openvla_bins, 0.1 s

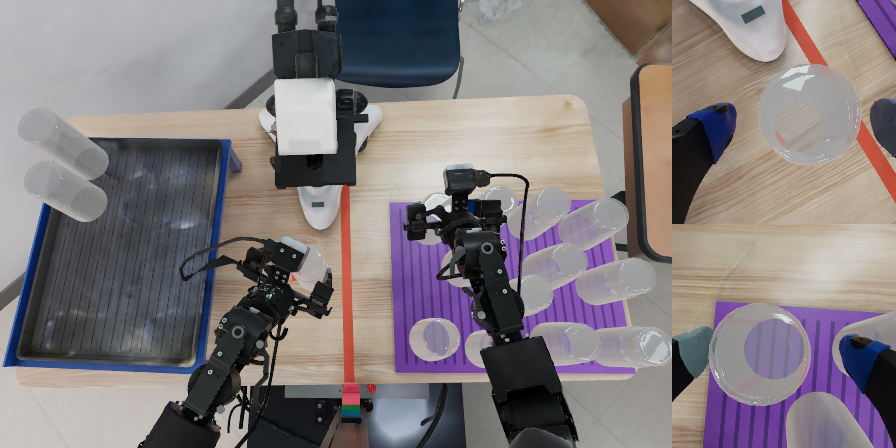R 194 -33 782, -1 -37 93, 100 -7 -2, 83. L -53 63 749, 36 -43 82, 89 43 -16, 83. Camera 868, -5 -29 -96

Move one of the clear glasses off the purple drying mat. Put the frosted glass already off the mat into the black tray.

128 128 129 128 128 128 215 128 128 128 128 128 128 212
